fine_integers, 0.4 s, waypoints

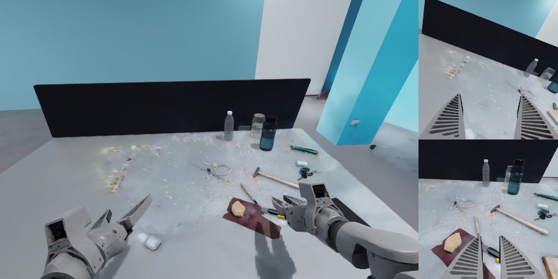R 276 -227 123, 82 9 -56, 12 -99 2, 36. L 211 257 188, 93 0 -37, 12 -94 32, 119. Base. Camera -119 25 607, 86 -1 -51, -2 -100 -1
27613,-22678,12297,-27349,-1874,-14530,3631,21131,25739,18843,24078,4233,16365,11881,0,0,0

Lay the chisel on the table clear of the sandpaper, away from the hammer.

31799,-19090,9211,-27382,-3122,-12975,3734,21125,25738,18825,24082,4235,16358,11865,-4,-2,4
